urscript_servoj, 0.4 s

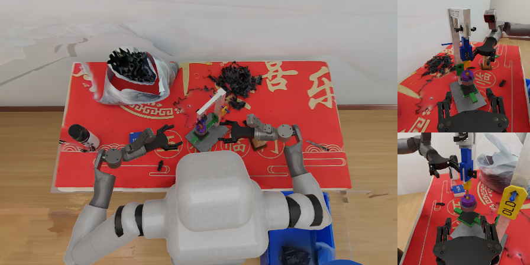R joints -7 31 -5 -103 19 7 68, 339 -68 183, 17 96 -20, 98 -18 -1, 62. L joints 29 46 -10 -124 -35 11 -51, 320 122 224, 39 -89 -24, -91 -41 1, 72. Camera 0 44 1200, 32 -1 -95, -5 -100 0
servoj([-0.1219, 0.5460, -0.0912, -1.7951, 0.3314, 0.1160, 1.1901]) # right
rq_move(36) # right
servoj([0.5051, 0.8109, -0.1722, -2.1636, -0.6070, 0.2001, -0.8818]) # left
rq_move(0) # left

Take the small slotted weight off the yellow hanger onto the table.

servoj([0.1313, 0.5587, -0.3150, -1.6257, 0.3705, 0.0744, 1.2100]) # right
rq_move(39) # right
